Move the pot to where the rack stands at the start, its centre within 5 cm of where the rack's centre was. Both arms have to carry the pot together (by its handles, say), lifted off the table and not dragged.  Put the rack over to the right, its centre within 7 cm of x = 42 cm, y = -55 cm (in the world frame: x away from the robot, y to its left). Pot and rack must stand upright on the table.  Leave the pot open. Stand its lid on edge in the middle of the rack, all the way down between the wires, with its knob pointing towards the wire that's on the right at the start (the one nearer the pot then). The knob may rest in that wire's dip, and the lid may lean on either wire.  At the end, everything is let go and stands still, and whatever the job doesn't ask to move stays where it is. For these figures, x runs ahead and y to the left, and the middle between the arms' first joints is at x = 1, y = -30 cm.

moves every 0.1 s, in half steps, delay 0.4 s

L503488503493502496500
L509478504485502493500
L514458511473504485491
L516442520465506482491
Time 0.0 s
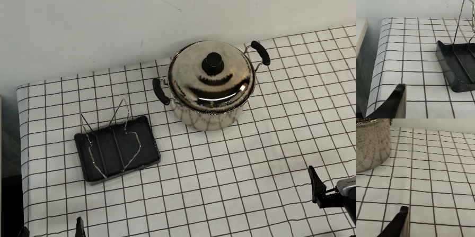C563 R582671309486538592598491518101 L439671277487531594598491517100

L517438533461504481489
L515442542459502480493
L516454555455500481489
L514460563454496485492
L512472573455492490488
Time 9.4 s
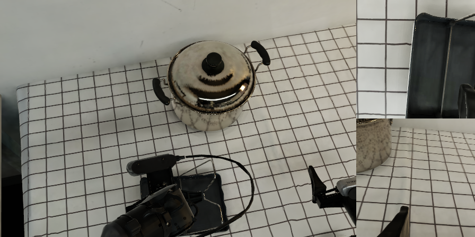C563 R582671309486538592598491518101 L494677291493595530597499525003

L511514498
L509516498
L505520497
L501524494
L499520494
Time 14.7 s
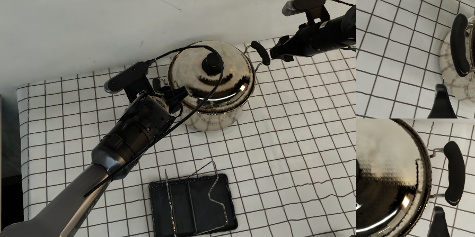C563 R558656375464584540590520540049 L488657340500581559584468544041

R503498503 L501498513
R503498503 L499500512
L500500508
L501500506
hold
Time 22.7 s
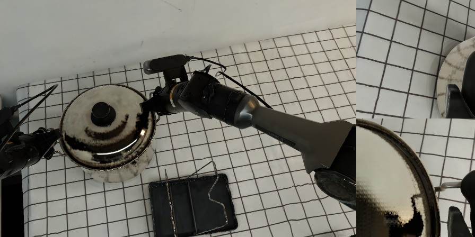C563 R488671348467585541592520534025 L427672322508581557584464540024

R513508507 L503502513506500499490
R513506507 L503500513506500499490
R515504506 L504500511
R515504506 L506498510
R516504504499502496518 L506498510504500499519
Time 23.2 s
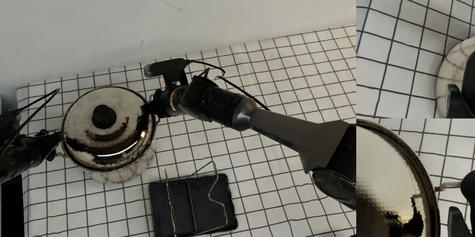C563 R488674349466585541592520535025 L427674323508581558584464539024

R516504504497502495518 L504498509504500499519
R516502504497502495514 L504498509504498499515
R511504496497500493500 L503498507
R506504491497498495500 L499500506
R504504491 L499500504
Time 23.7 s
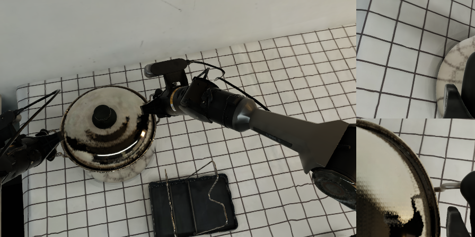C563 R488675350466584542592520534034 L427675323508580559585463538033

R504504493
R502502492
R501502494
hold
hold
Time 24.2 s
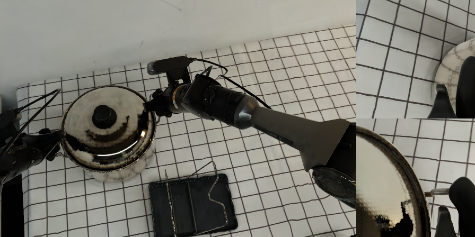C563 R490675351467584543592519533042 L427674324508579561585463538041

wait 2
R507480489 L498490491
R515460479 L498478481
R527444463 L497466470
R532438452500500502500 L498458463
R532444448497502503500 L499460461498502502500
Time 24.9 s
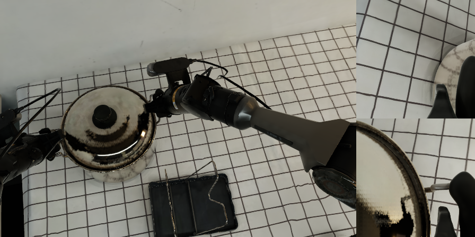C563 R490675350468585541593519533042 L427674324508579561584462539041

R536462441492502506500 L500462457499502506500
R538476431488504508500 L499464452502504511500
R537484428488504509500 L499468451501502513500
R537488427488504509500 L499474451503502515500
R540488425488504509500 L501478451503502515500
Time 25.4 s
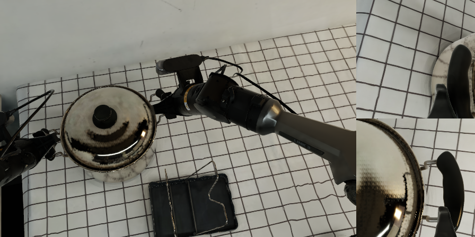C563 R496664342468585541592519533042 L427668319507579561584463538041

R537490428488506509500 L500482455503502515500
R539494427487506511500 L500482455504502517500
R540498425485506511500 L500482455504502519500
R539502427486504509500 L500482457504502519500
R537506427487504511500 L499480461506502520500
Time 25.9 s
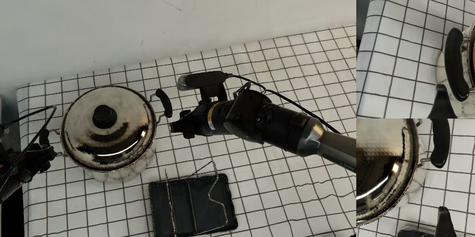C563 R506659326464587534592527528042 L427661310500577564589471536041

R539510427487504511500 L499478461506502520500
R537512428487506511500 L499478461506502518500
R532512433487506511500 L498478463506502518500
R526512440489506512500 L500482463504502517500
R522512450491504510500 L501488467503502515500
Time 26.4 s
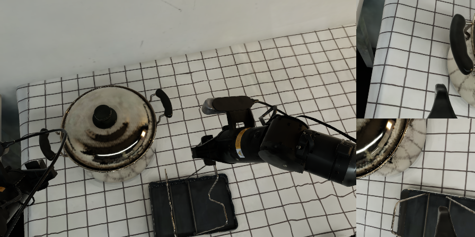C563 R516659310460587527591535523042 L427658301491574566592481534041

R518510459494504509500 L500490471501502513500
R511506470494502509500 L501494476500502508500
R505506477496502507500 L501494480499502506500
R504504481496502507500 L502496482499502506500
R504504482498502508500 L500496484499500506500
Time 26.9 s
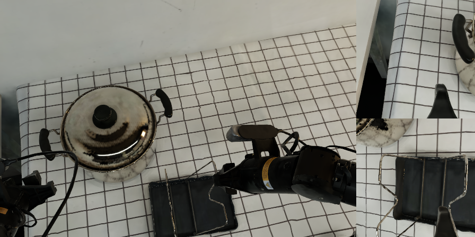C563 R523661299457588522590540518042 L427655295484570570594489532041

R501502486499502506500 L499498485499500506500
R501502486499502506500 L499498485
R501502488499502506500 L501498486499500506500
R503504488 L501498486
R501502494 L499498487
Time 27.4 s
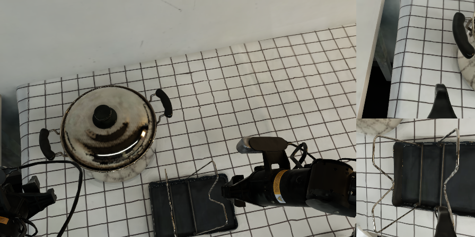C563 R526662294455587520589542516042 L428654292482568571595492532041

L498500489
R495500503 L500500492
R495500503 L499500494
R495500503 L499500494
R495500503 L499500494
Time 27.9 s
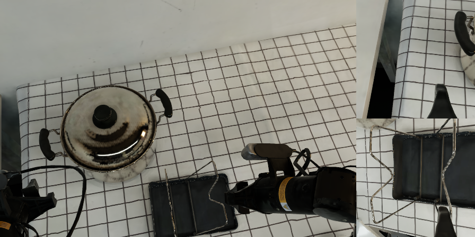C563 R527663291454587518589544514042 L428653291480568571595495532041

R496500501 L499500496
hold
hold
hold
hold
